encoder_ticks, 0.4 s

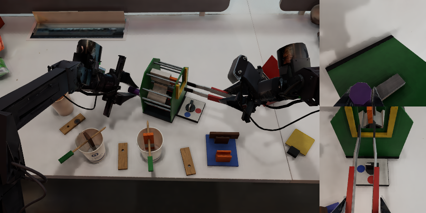R joints 5 110 84 -32 -47 -49, 447 -133 126, 28 76 -59, 93 -36 -3, 30. L joints -9 121 95 -31 31 -78, 499 124 82, 35 -59 -72, 74 -29 60, 18. Camera 8 8 711, 57 5 -82, 4 -100 -4
2106,3296,3007,1683,1515,1496,30,1944,3420,3127,1700,2396,1156,18

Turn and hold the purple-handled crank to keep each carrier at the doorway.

2105,3298,3010,1698,1519,1497,27,1944,3420,3127,1700,2397,1156,9
